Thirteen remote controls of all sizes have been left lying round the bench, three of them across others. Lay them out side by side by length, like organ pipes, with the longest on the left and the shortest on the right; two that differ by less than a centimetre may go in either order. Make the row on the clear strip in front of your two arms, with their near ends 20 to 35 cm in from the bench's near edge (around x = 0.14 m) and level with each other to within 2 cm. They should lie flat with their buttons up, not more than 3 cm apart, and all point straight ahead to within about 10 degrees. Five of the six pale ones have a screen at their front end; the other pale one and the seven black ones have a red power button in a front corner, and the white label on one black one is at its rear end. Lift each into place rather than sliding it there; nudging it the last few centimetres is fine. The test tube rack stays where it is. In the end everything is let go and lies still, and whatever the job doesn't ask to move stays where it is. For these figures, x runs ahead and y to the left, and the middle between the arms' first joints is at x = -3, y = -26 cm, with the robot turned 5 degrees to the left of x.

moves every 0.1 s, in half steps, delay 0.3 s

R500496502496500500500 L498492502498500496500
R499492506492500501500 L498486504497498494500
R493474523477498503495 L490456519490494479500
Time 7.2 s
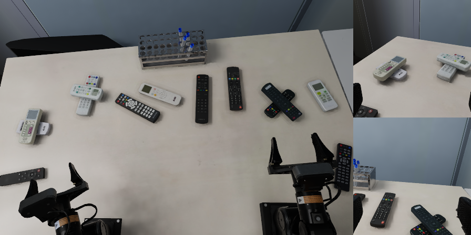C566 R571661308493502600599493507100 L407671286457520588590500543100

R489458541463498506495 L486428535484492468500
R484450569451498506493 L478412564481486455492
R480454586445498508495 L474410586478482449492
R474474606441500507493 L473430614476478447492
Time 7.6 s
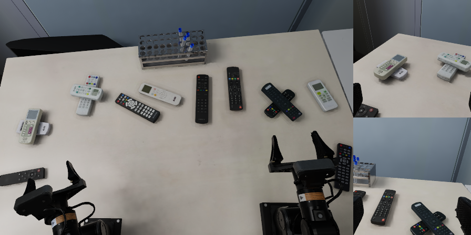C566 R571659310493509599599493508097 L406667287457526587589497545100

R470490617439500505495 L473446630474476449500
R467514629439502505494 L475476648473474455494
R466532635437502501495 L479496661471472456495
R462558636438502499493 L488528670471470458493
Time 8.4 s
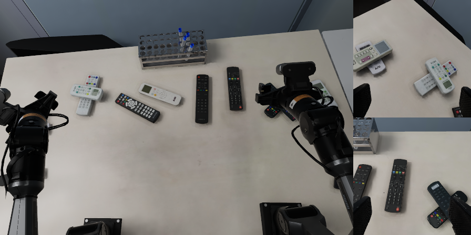C566 R561657347491568573600504508080 L397652329462569562565472571081

R455672595440506493495 L529664644469462472495
R457680572442506493494 L537678615471462476494
R462680552447506492500 L539680593472464481500
R475632527461506493500 L532634556479472488500
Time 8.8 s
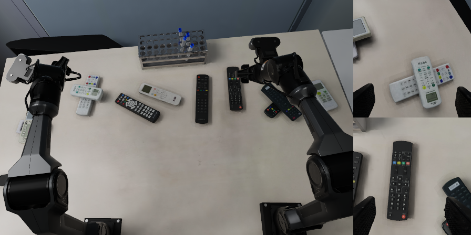C566 R554679368495589546600504504072 L398671357465584541544475586074

R485586510474504497500 L523586531487482492500
R494536503488502499500 L515538510493490495500
R496510502 L508510503
L506500501
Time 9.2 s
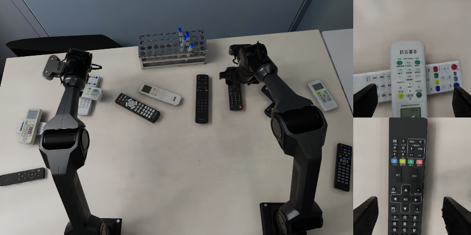C566 R548706377500598520600500502067 L402698372468592523526485595069

L506502499
L506502499
L506504499
L506504499
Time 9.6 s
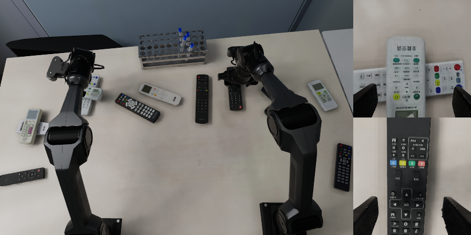C566 R548709377501598518600499501067 L403701373468592521523486596069

L506504501
L504502500
hold
hold
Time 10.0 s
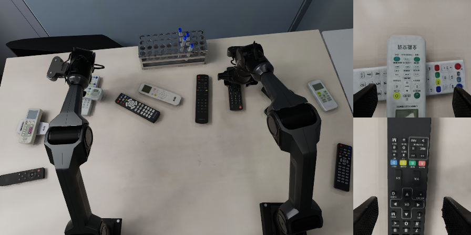C566 R548709377501598518600499501067 L403701373468593520523487596069

hold
R500520502 L492520497498500500500
R498542504 L483542492494498501500
R497556506 L483558492494498501500
R497562506 L485568494494498499500
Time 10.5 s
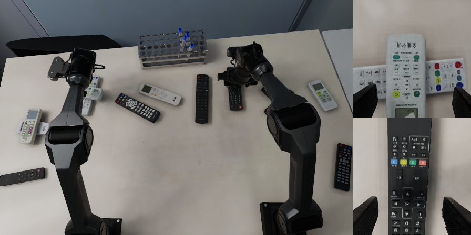C566 R548709377501599517600499501067 L404701373469593520523487596069

R500548504 L486554498
R500532504 L486536500
R500516502502500500465 L488518501502500502465
R500508502502500500465 L488508501502500502465
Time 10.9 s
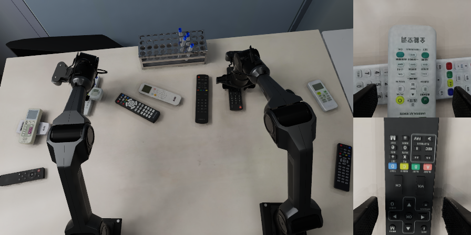C566 R547717377501599516600499501067 L404709372469594516522491597069

R500506500502500500479 L488504501502500502479
R500506500502500500485 L488504501502500502485
R500506500502500500485 L488504501502500502485
R500506500502500500485 L488504501502500502485
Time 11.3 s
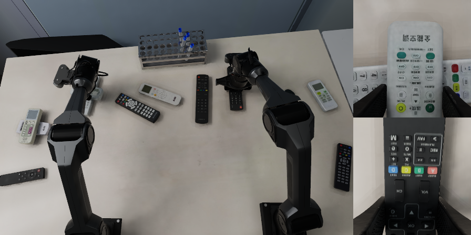C566 R547719378500599516600499501048 L404712372470594516522491597050

R500496502 L494496501
R500484502 L500486502
R498458498500498500490 L506470499500504500490
R499432494500496500490 L511452495500506500490
R498420466502476500490 L545452479500530500490
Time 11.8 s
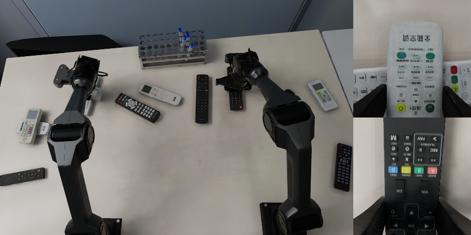C566 R547719378500599517600500501048 L403712372469594516522490597050

R497416441504460500490 L579454461502554500490
R495440409504436500490 L626468440502584500490
R491468388504424500490 L659480436504606498490
R490484378504414500490 L673486430504618498490
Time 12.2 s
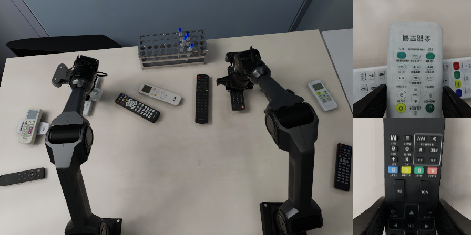C566 R547713374500599515600499506048 L405709369470594516528492596050

R488486378506410501490 L676486428506622499490
R488484380506408501490 L674484426506626499490
R488484380508408501490 L672484423506628497490
R488486378506406503490 L672484423506630497490
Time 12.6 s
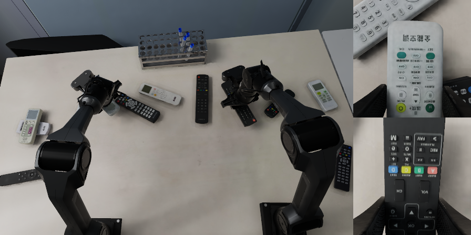C566 R547709354493599512589501545048 L428707356484595528575493566050

R488488378506404503490 L675484420506632497490
R488494380506402503490 L671488419506630497490
R490500382506402503490 L667494419506628497490
R490516410506422503490 L632510437504602496490
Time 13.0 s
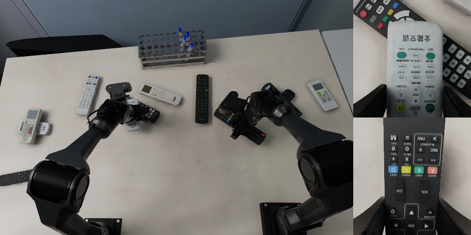C566 R546709332487599507556502583048 L454707343508595531600491501050

R491530437506442503490 L598526451504576496490
R493542471506468503490 L556544470500542498490
R495546493506484503490 L528556485498520498490
R495540505504492502490 L517546496500508498490
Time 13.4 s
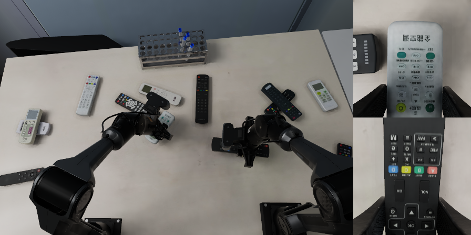C566 R545711313484599499510502600048 L478708331527594521579491440050

R497532506 L512532501
R498518502 L512514501
R498508500 L512504501
L510504499
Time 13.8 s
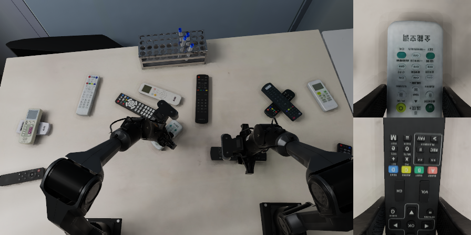C566 R544718311483598500500500600048 L482717328529594516571490430050

L508504497
L508502497
L508504497
L508504497
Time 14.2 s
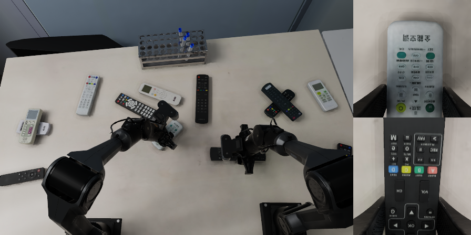C566 R544719311482598501500499600048 L482717329530594517571490430050

L506502499
L504504496
L502502496
L502502496
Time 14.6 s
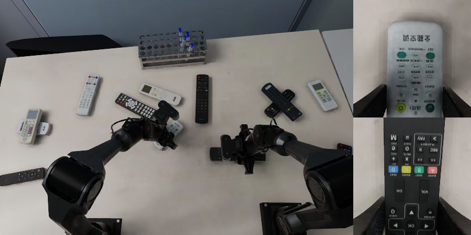C566 R544719311482598501499499600048 L483717329530594518571490430050

R500500500498500500514 L502502496498500500514
R500500500498500500511 L500500496498500500511
R500490500500500500507 L500492498498500500508
R500476502 L498476502
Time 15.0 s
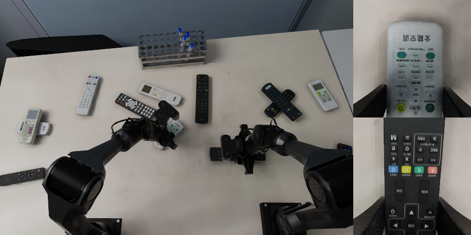C566 R544719311482598500499499600049 L483717329530594518571490430051

R498448502 L496450504
R498422504 L493424505
R481414508500490498500 L467416524504492500500
R467420510500480498500 L441422541506484503500
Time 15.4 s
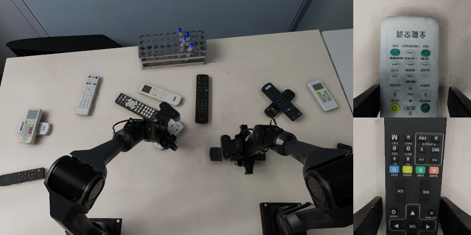C566 R544719311482598500499500600058 L484718327530594515570489430060

R438444517502466498500 L398446561503472506500
R417466522504458498500 L370462575501462508500
R404480529504452498506 L354472582501460510500
R400490531504452498506 L347478583501458510500
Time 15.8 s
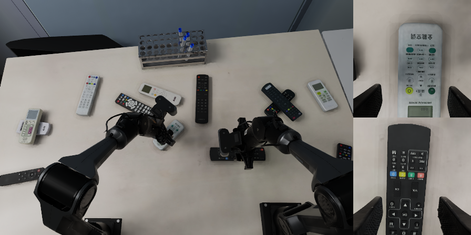C566 R540707313481598500494499600058 L479709330528595516573489432060

R400492531502454498507 L346486581497460510506
R400492531502456498500 L346488581495462509506
R400490529504458498500 L346488579495464509500
R400490529504458498500 L346486577495466509500
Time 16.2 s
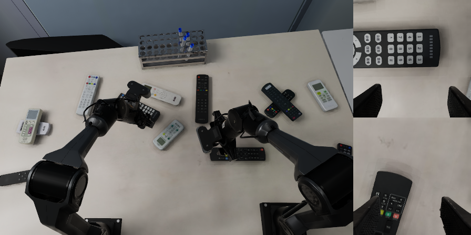C566 R522705318480598497469497595064 L457706343520596520586493450062

R402488531504460498500 L344484574495468509500
R402488531504462498500 L342484574495468511500
R406488529502464498500 L347484571495472509500
R410488528502466498500 L351484565493474509500
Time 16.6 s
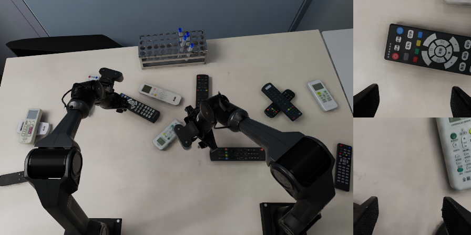C566 R504705323480598494448494585067 L434707356512597520594495468066

R435494521502474498500 L384490547495480507500
R458498513502482498500 L414494528495484505500
R483506506502490496500 L448502512498490504500
R496510504502494496500 L473506505500494504500
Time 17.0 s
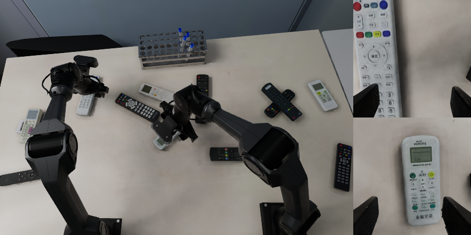C566 R487705328480598492433493574067 L411707369505598518598498482066

R504504502 L482500500
R504496504 L482492500
R505492505 L484488502
R505492505 L484488502
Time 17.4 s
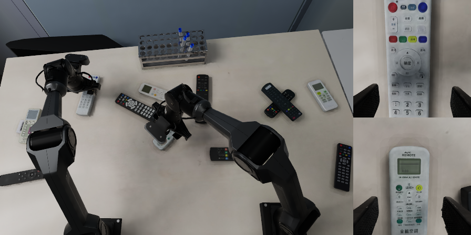C566 R483708329481598490429493570067 L405710371504599515599499486066

R504490504 L484488500
R504492504 L486488500
R504492502 L490490501
R502492502 L494490501
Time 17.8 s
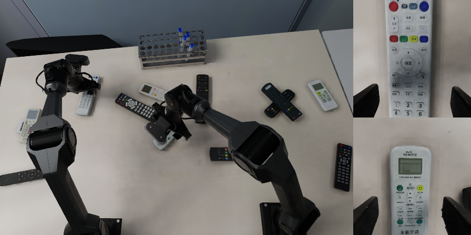C566 R483709329482598490428494569067 L404710371503599515599499486066

R500492502 L496490502
R498492502 L498492502
R498492500 L498492500
R498492500 L498494500
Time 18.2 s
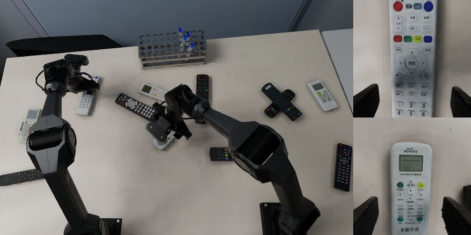C566 R484709329483598491428494569067 L403710371502599515599500487066

R498494500
hold
hold
hold
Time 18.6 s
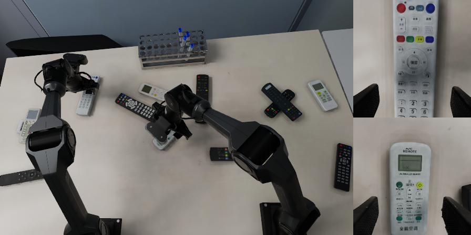C566 R484708329482598492428493569067 L403709371502599516599500487066

hold
R498520498495502495500 L506526503498502498500
R496540498493502491500 L510548503
R496560496491500489500 L507566505
R501574494491500489500 L508578503
R503562494493500493500 L506564501
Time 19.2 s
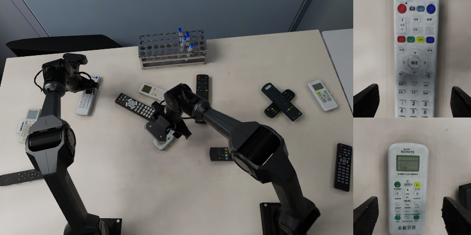C566 R483708330482598492428493569067 L403709371502599517599501487066

R502546498 L506546501
R500528502500500498466 L508528501498502498467
R500522502500500498466 L508518501498502498467
R502518500500500498480 L508516499498500498480
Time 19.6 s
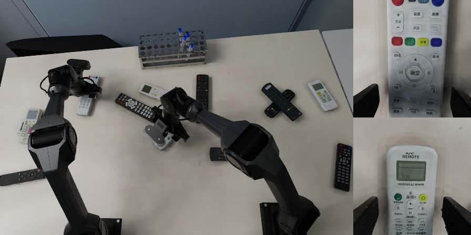C566 R483716329487598488428499569067 L403718371501599516599501488066

R502518500500500500485 L508516499496500498485
R500518500500500500485 L508516499496500498485
R500518500500500500485 L506516499496502498485
R502508500 L502504500498500498490
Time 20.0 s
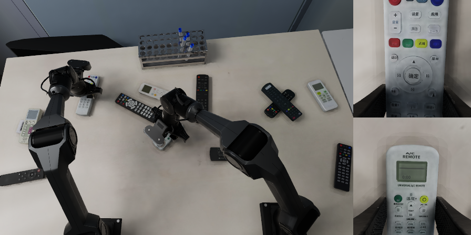C566 R483716329487598488428499569049 L402719372501599517599501488048

R502500500 L498490502
R506472499500502500490 L500464498
R512446497500504500490 L505438493
R552436490498522500490 L525428473500494500490
R590432484498540500490 L541420457504492500490
R639454478498564500490 L566438435504488502490
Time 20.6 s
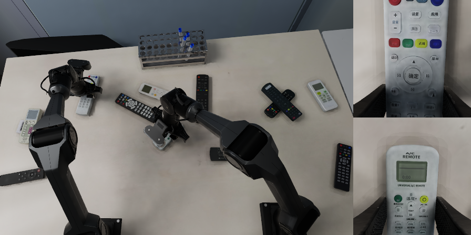C566 R483716329487598488428499569049 L403718371502599515599500488048

R663476481500580500490 L582464423504486502490
R675490480502592502490 L588480416504486502490
R677492480502598502490 L591486414506486503490
R675492480502604504490 L588484416506488501490
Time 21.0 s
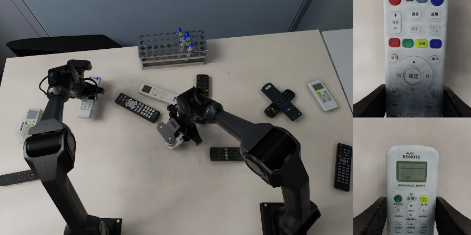C566 R498708325487599490445501584049 L410709363502599514600499492048

R676490478502610504490 L588482418508490501490
R676492476504618504490 L586484417508492501490
R676492474504624502490 L586484415506492503490
R678494477504632502490 L589486414506496503490
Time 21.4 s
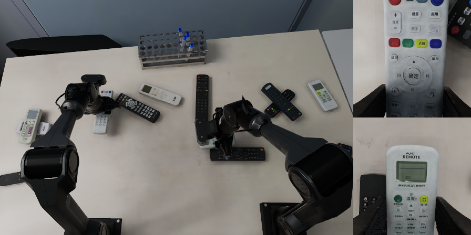C566 R529708320484599498497502600049 L426709347501599513600499499048

R682494475502638500490 L589486414506498501490
R678498475502642500490 L586492415506502501490
R674504472502644500490 L584498419506502499490
R636520478502614500490 L564514439506502501490
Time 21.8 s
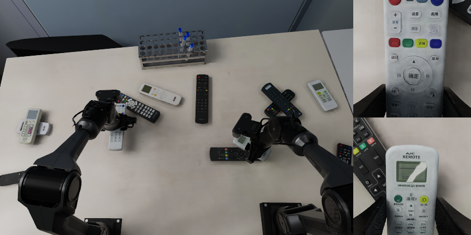C566 R558707315487599509563501578049 L441709332499599513600501502048

R601534484504584498490 L547528457506502501490
R555548492502546498490 L524540481506502499490
R527556497500522500490 L511546495
R510548499500508500490 L504542502
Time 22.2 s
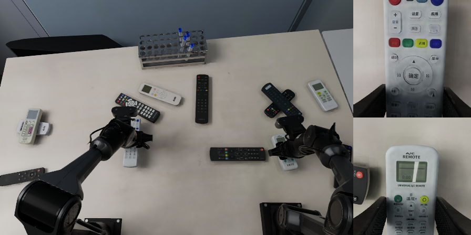C566 R584709311497599516599501515049 L453711319499599514600501501048

R506536501 L502534504
R504518500 L502518504
R504516500 L500506502
R504514500
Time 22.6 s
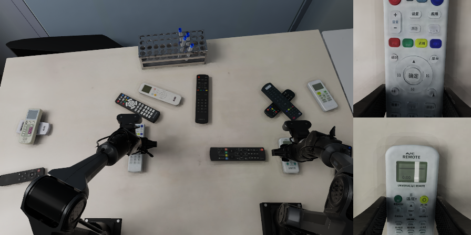C566 R588717311500599516600500502049 L455718317500599516600500501048

R504514500
R504514502
R504514500
R504514500
R504514502
R504514500502502500514 L500502500500502502514
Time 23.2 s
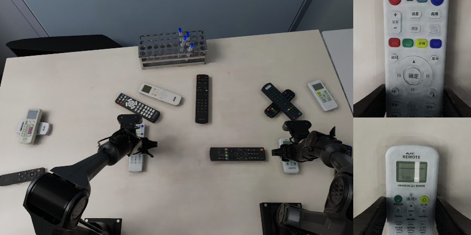C566 R588717311500599517600500502049 L456719317500599516600500501048

R504512500502502500511 L500500500500502502511
R504504498500502500507 L500492500500502502508
R502486498 L500482498
R500458496 L500454500
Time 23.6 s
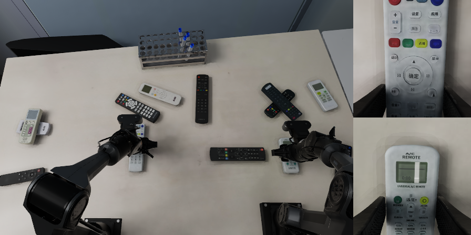C566 R589718311500599517600500502056 L455719317500599517600500500055

R500430496 L500426500500498500500
R519424492500508502500 L499416522500480500500
R538430488498512500500 L501420544500464498500
R579454475498522500500 L499444578500436498500
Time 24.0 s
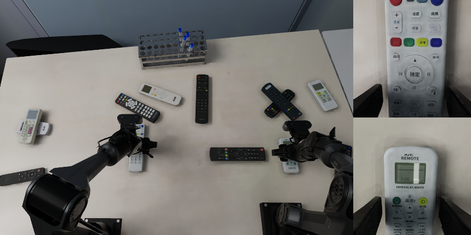C566 R589716311500598518600499502060 L455717317499599517600501500059

R613472467498530500500 L494466602500414496500
R638484460500532500500 L488486617498400498505
R646490459500530500500 L484490623498396500505
R644494458500524502500 L484488619498398500500
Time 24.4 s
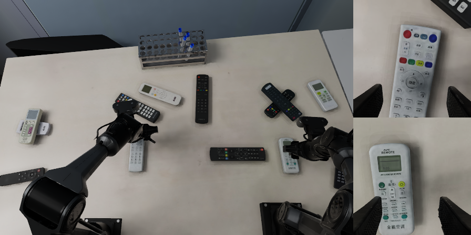C566 R597707309501599517600500491060 L456706326496598517598500520059

R639494462500520502500 L483486613500402498500
R604500470500512502500 L484492583502426496500
R569506480500508502500 L486500555504446496500
R531512490 L489508525502470500500
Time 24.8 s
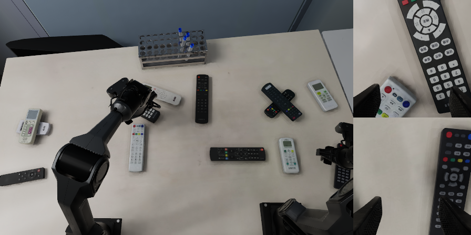C566 R622706303506598517597498474060 L456706348489598514573499568063

R513516495 L491510509498484502500
R504510500 L492504501498492502500
R504504502 L494496499
L494490501
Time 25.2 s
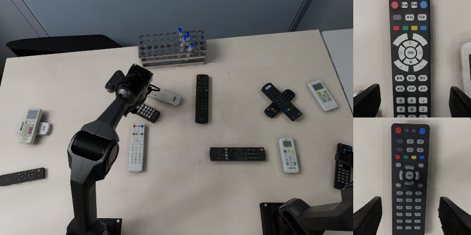C566 R633708299506599516595499470060 L455709357487598513552496586063

L494488501
L494488501
L494488501
L494490499
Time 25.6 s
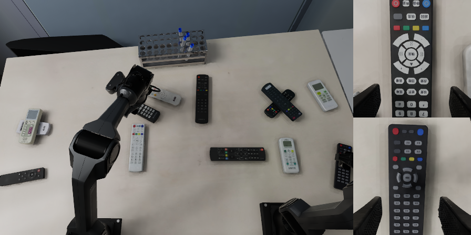C566 R633709299506598516595499470060 L455710357486598512550497586063

L494494499
L496496500
L498496500
hold
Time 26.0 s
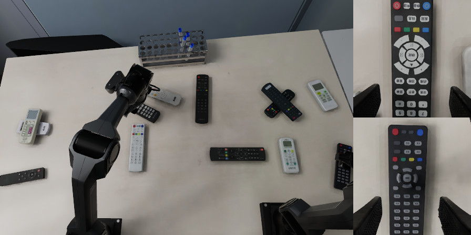C566 R633709299506598517595499469060 L454709357486598512550497587063

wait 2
R494524501498498504500 L498520498496500500500
R488548503495498505500 L492544497492500501500
R487560505 L492560497492500501500
R493562507 L494570499492500501500
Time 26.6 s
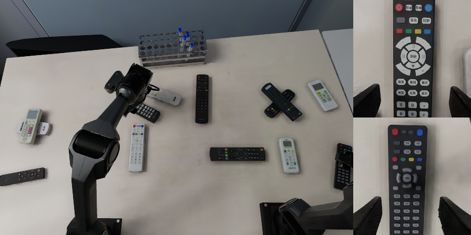C566 R633709299506598517595499469060 L454709357486598511549497587063

R499544508 L498556500
R503528508 L502542500
R503512506502498496470 L502526498500502500468
R503506506502498496470 L502518498500502500468
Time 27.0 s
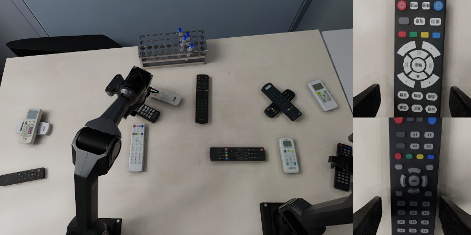C566 R631718299502599514595502469060 L452716356484599507548502587063

R500506504500498498483 L500514498500502500481
R498506504500498498485 L502514498500502500487
R498506504500498498485 L502514498500502500487
R498506504500498498485 L500514498500502500487
